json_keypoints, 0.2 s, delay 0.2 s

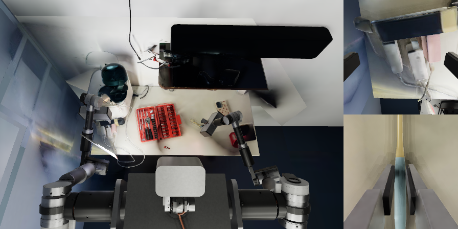R 480 -203 21, 26 27 -93, 82 -57 6, 10. L 473 425 117, 2 1 -100, -1 -100 -1, 82. Camera -21 26 1234, 44 -2 -90, -1 -100 2
{"right": {"points": [449.4, -234.9, 132.4, 467.8, -194.4, 19.9, 492.6, -211.6, 21.8]}, "left": {"points": [470.2, 422.8, 237.3, 472.5, 373.5, 116.6, 473.2, 475.5, 118.0]}}

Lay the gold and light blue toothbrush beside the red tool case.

{"right": {"points": [424.3, -200.1, 158.1, 442.4, -158.7, 46.2, 464.4, -171.6, 47.9]}, "left": {"points": [468.5, 423.7, 235.3, 470.7, 374.5, 114.6, 471.5, 476.4, 116.1]}}
